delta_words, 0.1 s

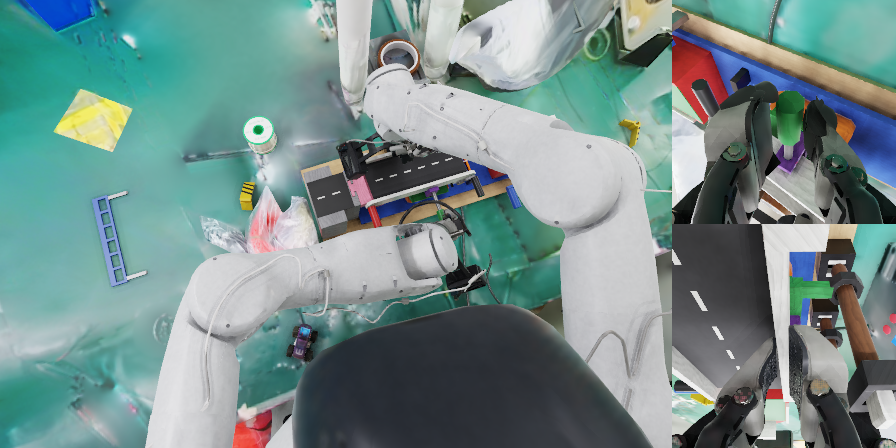R 137 916 364, 16 98 6, -31 0 95, 7. L 224 942 211, 37 84 40, -83 49 -27, 16. Camera 1044, 0 98 22, 100 0 0

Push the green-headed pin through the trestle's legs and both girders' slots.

R right 0 tipaway 0 close 7 L left 2 away 4 tipaway 0 close 3
